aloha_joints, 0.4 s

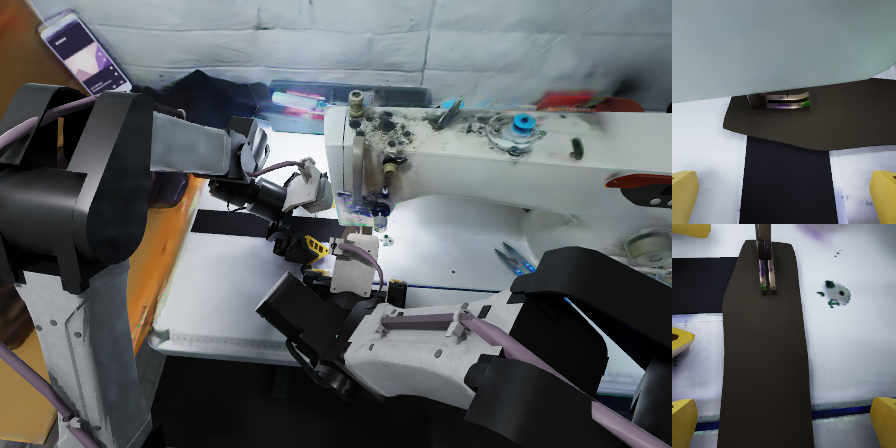R joints 60 111 49 -2 44 53, 281 20 14, 76 -8 -65, -8 -100 3, 89. L joints -4 127 75 -34 55 85, 377 76 12, -3 -82 -58, -100 3 1, 88. Camera 47 5 567, 51 9 -85, 9 -99 -4
[-0.078, 2.220, 1.306, -0.594, 0.967, 1.488, 0.94, 1.046, 1.942, 0.851, -0.040, 0.776, 0.932, 0.94]

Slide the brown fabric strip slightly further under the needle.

[-0.019, 2.121, 1.321, -0.796, 0.961, 1.595, 1.00, 1.100, 1.794, 0.861, -0.245, 0.795, 1.004, 1.00]
